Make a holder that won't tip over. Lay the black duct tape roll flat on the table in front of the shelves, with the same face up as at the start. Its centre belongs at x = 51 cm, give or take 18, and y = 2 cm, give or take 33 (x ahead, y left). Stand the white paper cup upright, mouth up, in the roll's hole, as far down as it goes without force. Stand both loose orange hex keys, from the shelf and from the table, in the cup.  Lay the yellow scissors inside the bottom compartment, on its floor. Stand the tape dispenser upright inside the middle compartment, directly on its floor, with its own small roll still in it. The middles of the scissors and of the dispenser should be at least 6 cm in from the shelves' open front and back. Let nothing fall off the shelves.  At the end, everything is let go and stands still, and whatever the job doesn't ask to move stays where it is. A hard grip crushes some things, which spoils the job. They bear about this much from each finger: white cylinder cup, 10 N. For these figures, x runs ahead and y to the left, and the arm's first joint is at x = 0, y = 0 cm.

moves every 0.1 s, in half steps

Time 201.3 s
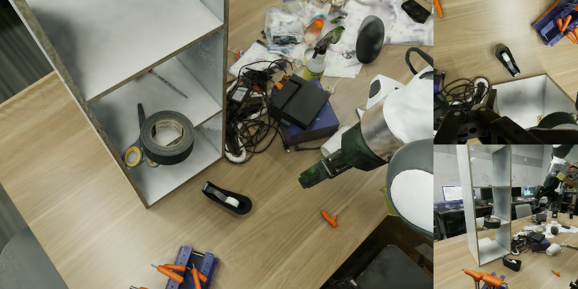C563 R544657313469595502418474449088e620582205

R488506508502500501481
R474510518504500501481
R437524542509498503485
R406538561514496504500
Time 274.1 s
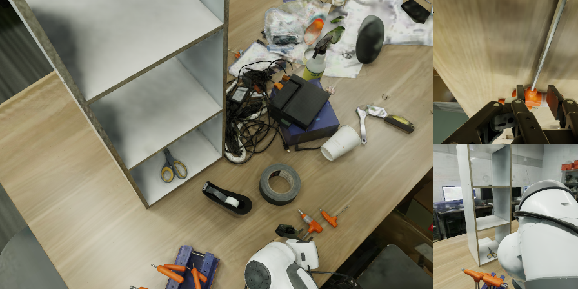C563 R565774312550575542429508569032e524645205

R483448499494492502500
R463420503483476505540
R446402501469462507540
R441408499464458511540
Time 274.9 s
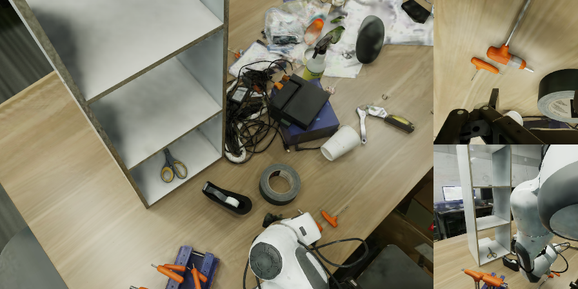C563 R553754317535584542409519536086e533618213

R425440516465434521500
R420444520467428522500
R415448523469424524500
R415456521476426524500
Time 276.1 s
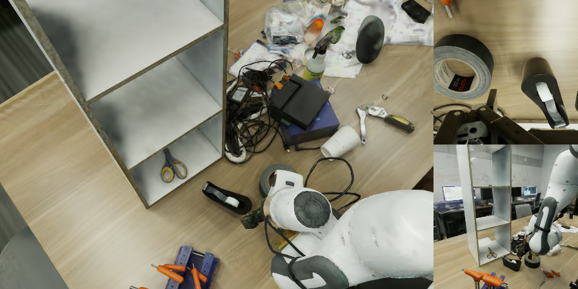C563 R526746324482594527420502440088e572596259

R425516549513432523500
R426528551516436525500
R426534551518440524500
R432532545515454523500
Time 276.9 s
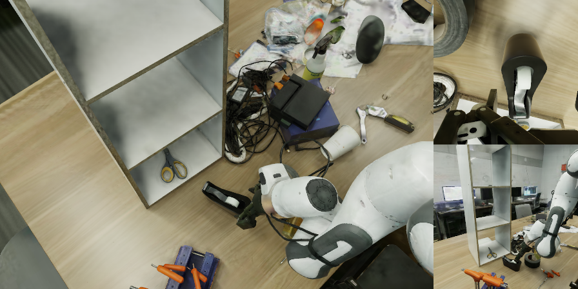C563 R515754329460589521453500412088e583609280

R476486524507498508500
R482486522507498508500
R483486522504498507500
R487492519504500505500
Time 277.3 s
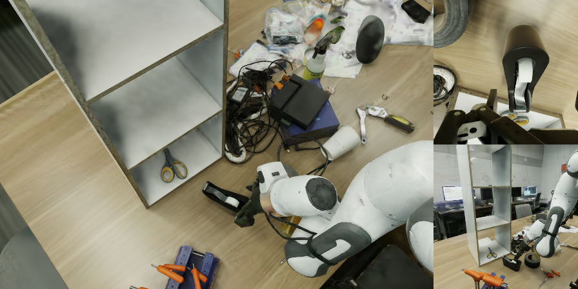C563 R513752331458588523454501411088e584609280

R491496513
R496500507
hold
hold
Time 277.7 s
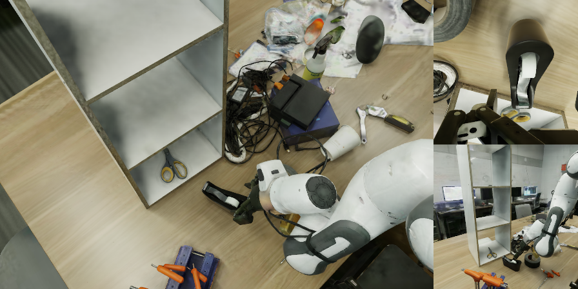C563 R512752332456587523454501411088e584610281

hold
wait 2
R495522504
R488544510
R479568513
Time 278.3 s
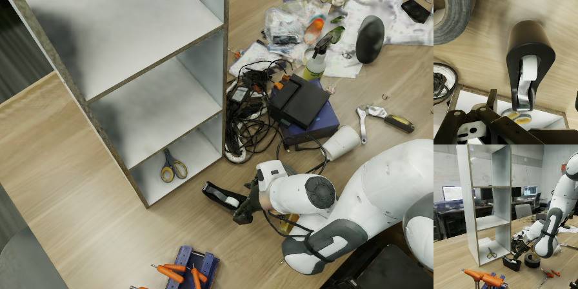C563 R512755333456587523453500412088e583612282

R473584514
R474586516
R476580518
R482564516
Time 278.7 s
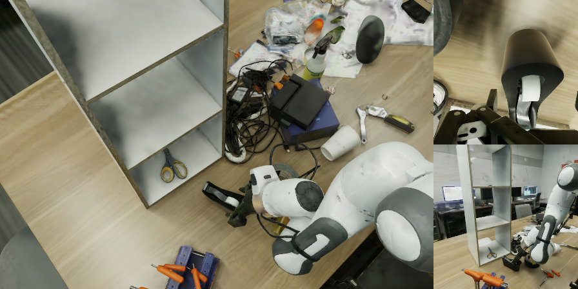C563 R509766333456587522453499412088e579621287

R486548517
R492530515
R495516512
R498508509504500499460
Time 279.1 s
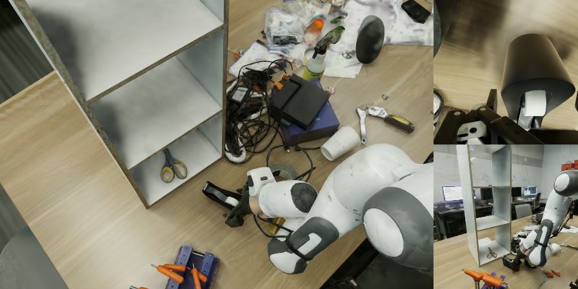C563 R507770335456587522453499412086e577626289

R500504506503500497460
R501502504503500497460
R503502503503500497460
R500502500501500498460
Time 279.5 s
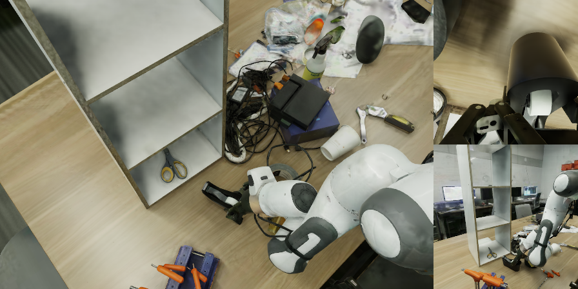C563 R507770336456586524453500412060e576626289

R499504496499500498460
R499504498499500498460
R501504498499500498460
R501504498
R501504498
R501504498
R501504498
R501504498
R501504498
R501504498
R501504498
R501504498
R501504498
R501504498
R501504498
R503476495498502499490
R504448493498504499490
R506396484498508499490
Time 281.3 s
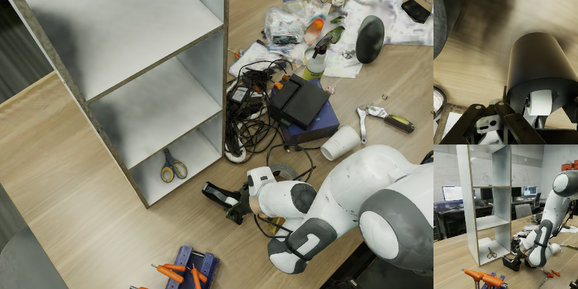C563 R507769336456586524453501412060e576624287

R508342477498514499490
R501302462498520499490
R499282448497524497490
R494284431496528495490
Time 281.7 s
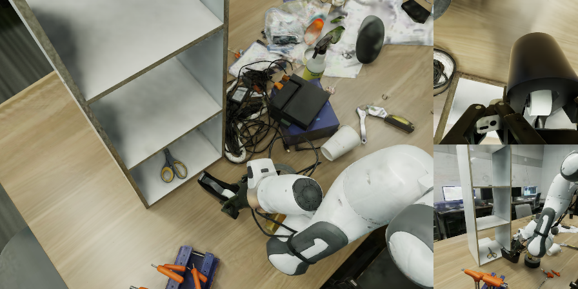C563 R504747335456585528446500416060e577609277

R491292419496532493490
R489320415496532493490
R489342422496530495490
R498370436497526497490
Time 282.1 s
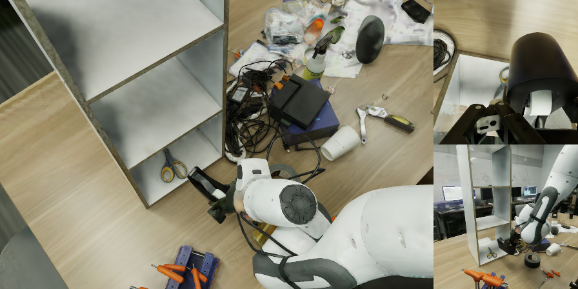C563 R498724325462586533436501423060e576591254

R504392449498524499490
R509410462498522499490
R509420466498520499490
R502422464496520499490
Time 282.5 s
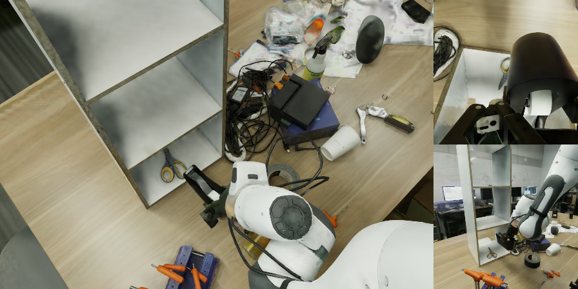C563 R495713320466586537430502429060e578585240

R499422463496520501490
R495410462496522501490
R491398463496524501490
R470370478498530501490
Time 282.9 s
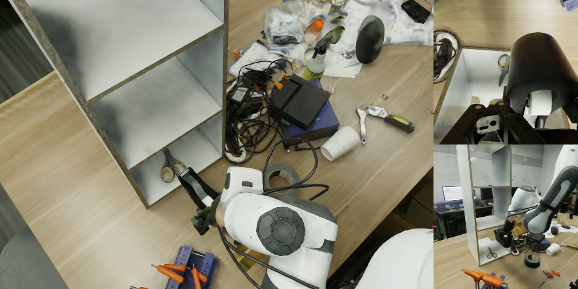C563 R492703314469587538424501435060e584582235

R452346491500536500490
R432364543500534500490
R418390589502530501490
R417442633502522499490
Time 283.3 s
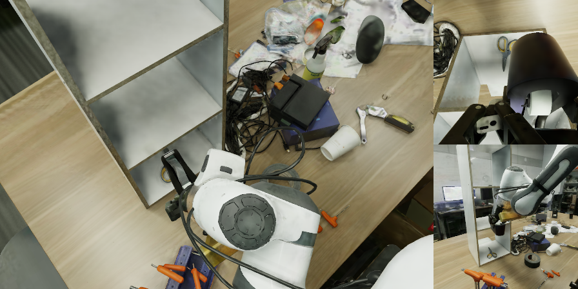C563 R481685318472587541415498447060e586582233

R417484662503514495490
R417514675504510493490
R416524681503508491490
R422524665502506491490
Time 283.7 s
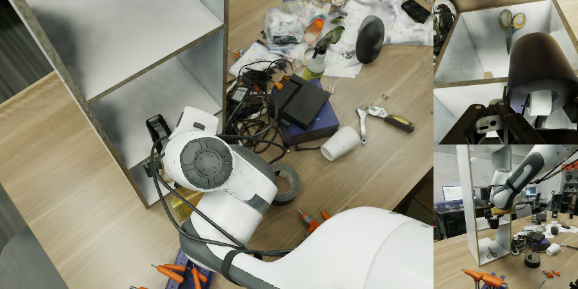C563 R470685339475586543412498452060e569589238

R429516646502504493490
R439506625
R447500610
R461494587
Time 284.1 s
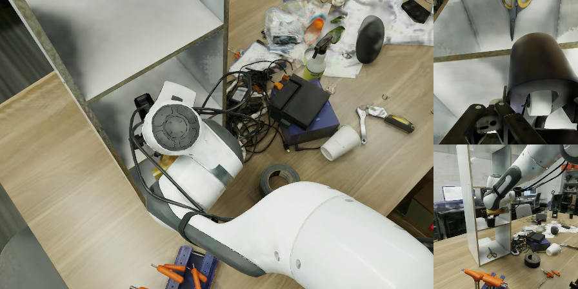C563 R461689355476586545412501452060e556599246

R471490571498504499490
R484488551
R494486535
R501486523
